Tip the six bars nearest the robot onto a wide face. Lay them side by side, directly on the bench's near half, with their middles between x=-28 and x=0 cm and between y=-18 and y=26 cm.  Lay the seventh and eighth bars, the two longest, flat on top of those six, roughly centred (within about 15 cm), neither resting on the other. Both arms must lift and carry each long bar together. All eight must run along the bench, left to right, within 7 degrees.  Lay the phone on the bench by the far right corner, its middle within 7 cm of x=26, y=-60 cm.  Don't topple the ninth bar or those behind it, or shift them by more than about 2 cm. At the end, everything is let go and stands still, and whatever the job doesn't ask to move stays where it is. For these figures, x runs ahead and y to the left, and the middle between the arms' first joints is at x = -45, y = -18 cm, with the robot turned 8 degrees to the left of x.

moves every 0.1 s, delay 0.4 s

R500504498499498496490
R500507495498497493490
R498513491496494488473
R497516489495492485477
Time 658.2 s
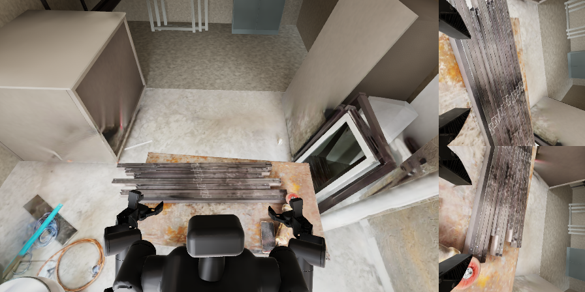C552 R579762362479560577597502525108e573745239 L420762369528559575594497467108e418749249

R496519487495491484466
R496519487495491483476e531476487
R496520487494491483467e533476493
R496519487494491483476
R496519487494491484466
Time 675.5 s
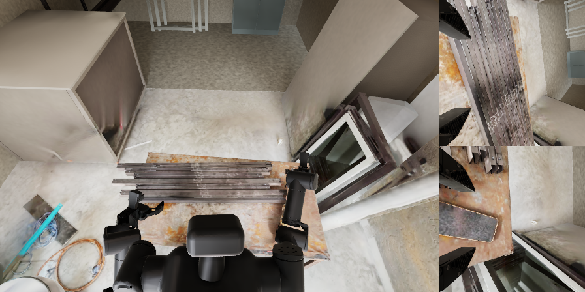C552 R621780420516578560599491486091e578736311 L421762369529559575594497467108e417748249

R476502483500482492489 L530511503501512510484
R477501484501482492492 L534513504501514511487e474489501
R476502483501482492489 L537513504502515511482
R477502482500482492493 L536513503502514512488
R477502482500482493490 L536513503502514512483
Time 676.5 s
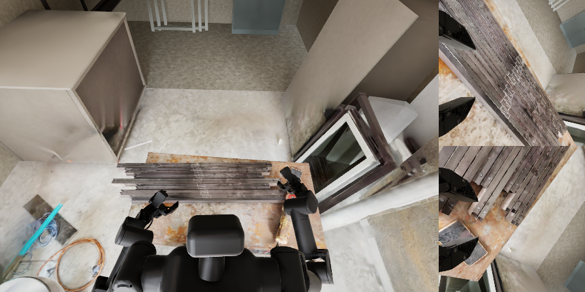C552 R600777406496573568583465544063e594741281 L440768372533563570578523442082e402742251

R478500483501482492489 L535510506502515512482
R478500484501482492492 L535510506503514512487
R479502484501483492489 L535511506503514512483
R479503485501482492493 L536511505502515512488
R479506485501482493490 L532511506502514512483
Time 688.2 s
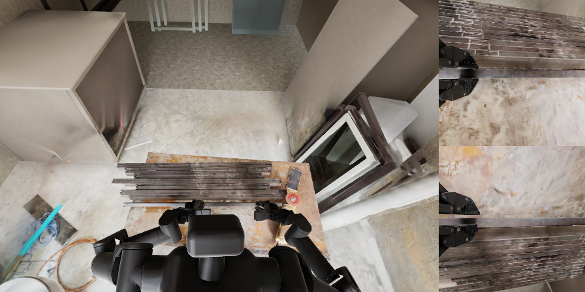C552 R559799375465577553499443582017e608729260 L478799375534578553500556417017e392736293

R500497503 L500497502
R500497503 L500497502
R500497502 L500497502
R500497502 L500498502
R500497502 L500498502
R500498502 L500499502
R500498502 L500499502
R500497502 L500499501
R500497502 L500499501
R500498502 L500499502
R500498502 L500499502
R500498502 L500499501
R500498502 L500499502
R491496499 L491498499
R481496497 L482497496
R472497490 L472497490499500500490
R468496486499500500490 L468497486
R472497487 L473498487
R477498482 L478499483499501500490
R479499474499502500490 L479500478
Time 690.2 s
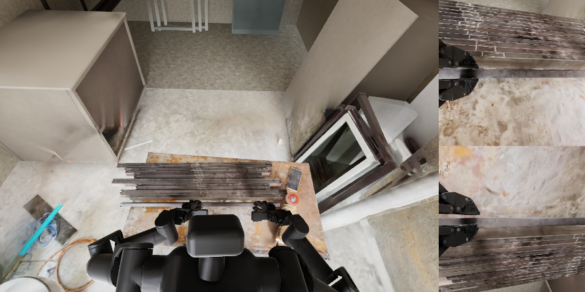C552 R554798374465577553499443582017e607730259 L473798374534577554500557418017e388733290

R479500470 L479500475
R480501468 L480501473499501500490
R481501467499502500490 L481501472499502500490
R481502466 L482502472
R481501467 L482502472499502501490
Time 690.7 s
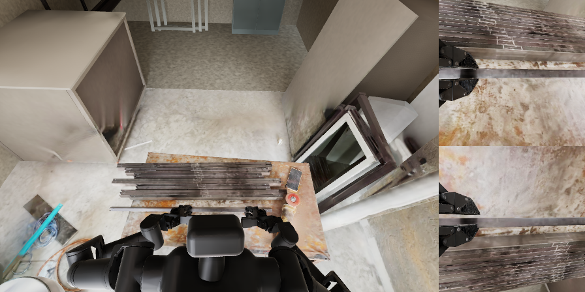C552 R541796364466578553500444583017e603732254 L461797365535578553499556417017e377721282

R481501466499502501490 L482502472
R481501466 L482502473499502501490
R481501466 L482502472
R481501466499501501490 L481502471498502500490
R480501466498502501490 L481502471
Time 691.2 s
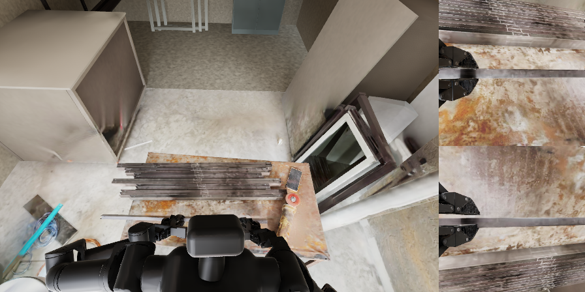C552 R533797350468578553502444583017e601731245 L453797352536578551498556417017e369708277

R480502466 L481503472
R482503468499502500490 L483505473499501501490
R487503476 L488504481
R492508487 L493509490
R496512495 L496514496
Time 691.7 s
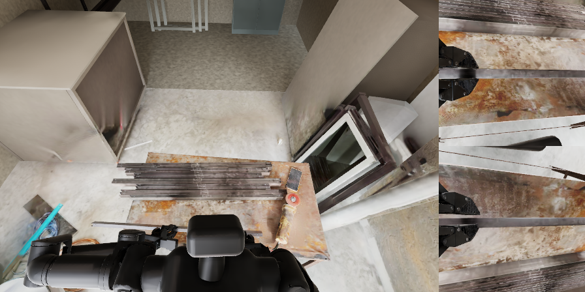C552 R525797334469578554504445583017e597729234 L445797339538578549495555417017e365689279

R498510497 L498513497
R498506499 L498508499
R498502499500500501514 L498503500500500500514
R498499499500500501507 L498501500500500500507
R500498498500499500505 L498499498499500500505
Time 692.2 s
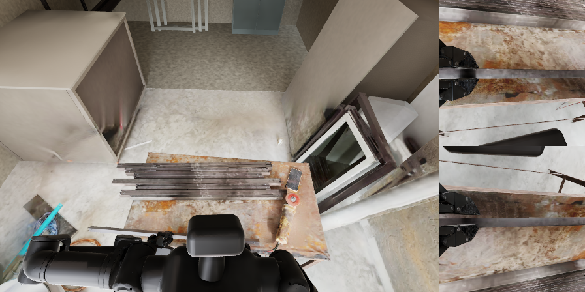C552 R520800325470579554506445583017e593728229 L440800331538579549494554416017e364684280

R501496499 L498499497
R504488493 L495490493
R507479487 L491481488
R505485490 L493488489
R501495496 L497498495
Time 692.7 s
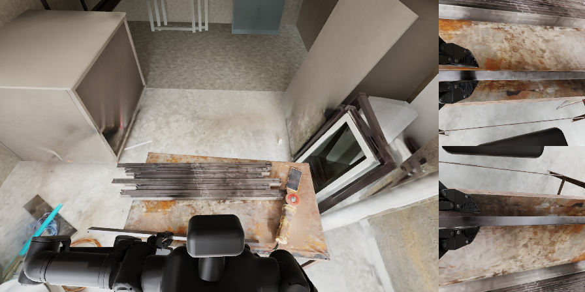C552 R520801324470579554506445584024e593728229 L439801331538579548493554416024e364685280

L499501498
L499501499
L499501499
hold
hold
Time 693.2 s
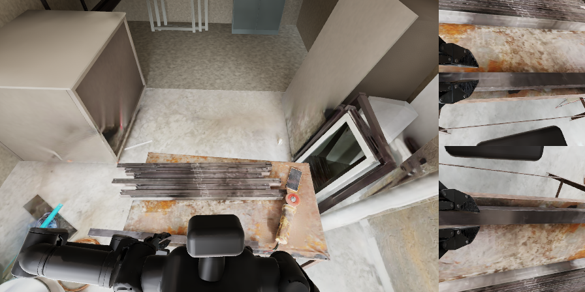C552 R522796321469579553505446584024e597723227 L437796328538579548493554416024e365676284

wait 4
R507496511 L509499511
R514492521 L519496522501499500500
R515491523 L520493524
R515492524501499500500 L520493524
R516492526 L522495528501499500500
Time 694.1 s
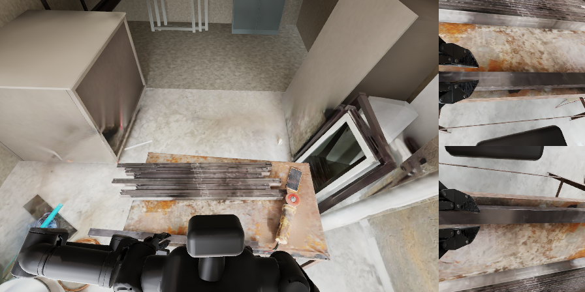C552 R522796321469579553505446584024e597723228 L437796328538580547493553416024e365677283

R520489532503498499500 L526493533
R512493521 L517494522
R514496521501499499506 L515495522502498499500
R515499524500499500506 L518498526
R521496532e506503514 L525496531
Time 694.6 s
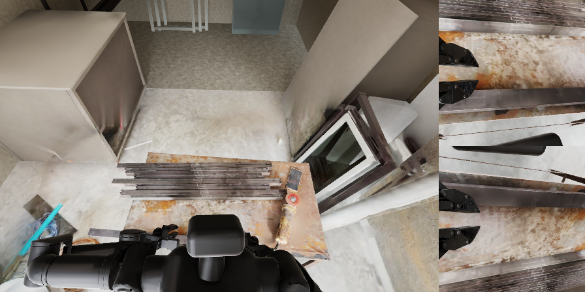C552 R528793331469579552505447584024e602723233 L446795338537580548494553416024e365689279

R514498521e502503508 L515498521
R515498521 L515498520501498499500
R516500524501499500500 L518500524
R521498532 L525498529501498500500
R515498522 L516498521
